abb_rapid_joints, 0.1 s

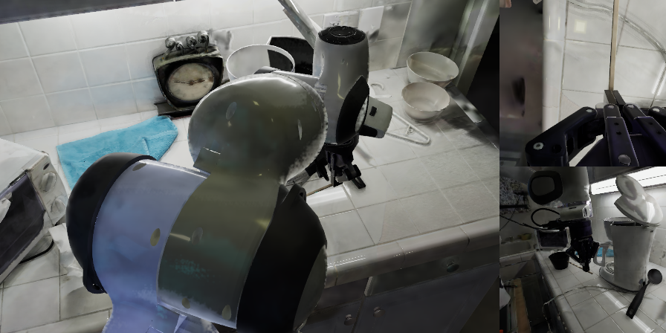R joints -48 -8 4 -131 -6 128 46, 364 -365 169, 0 -12 -99, 100 8 -1, 4. Camera -209 3 908, 65 -21 -73, -31 -95 0
MoveAbsJ [-47.7,-8.4,4.3,-131.0,-5.7,127.9,46.2], vmax, fine, tool0;
g_MoveTo 4.0;

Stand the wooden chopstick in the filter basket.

MoveAbsJ [-46.3,-16.1,8.4,-139.6,-11.4,132.8,55.9], vmax, fine, tool0;
g_MoveTo 0.5;
